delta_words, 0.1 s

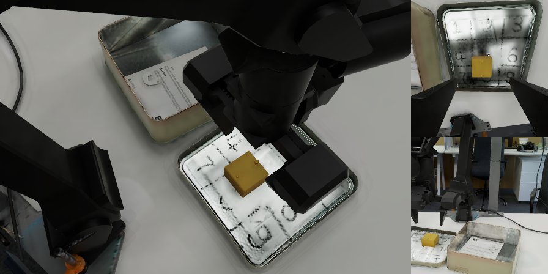R 52 446 206, -3 100 -1, 60 1 -80, 76. Camera 526, 0 89 45, 100 0 0

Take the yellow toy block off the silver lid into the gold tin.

R left 1 down 2 tipaway 0 open 1
